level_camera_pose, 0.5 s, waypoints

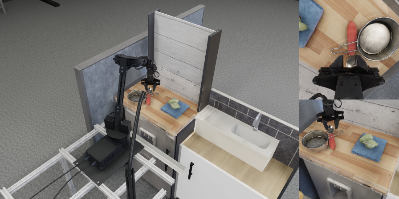R 5 852 1112, 1 100 0, -100 1 7, 30. Camera 902, 0 64 77, 100 0 0
R501713528501600500400501507030

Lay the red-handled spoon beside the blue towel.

R501715531500600500400500507030
